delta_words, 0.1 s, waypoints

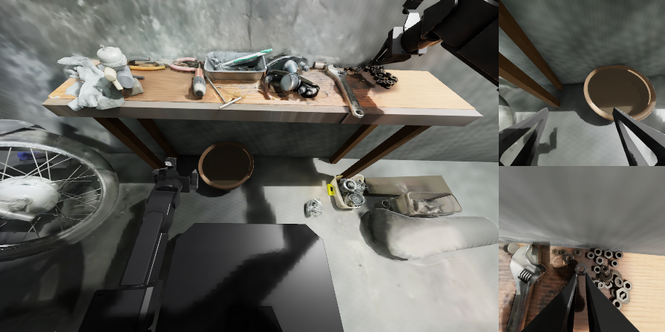R 429 217 530, -5 80 60, 100 0 8, 13. L -258 501 260, -10 51 86, 98 17 1, 99. Base. Camera 267, 2 87 50, 100 -3 0

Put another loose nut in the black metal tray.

R left 3 up 4 near 2 tipleft 1 close 6 L right 0 tipaway 0 close 1 B500500500
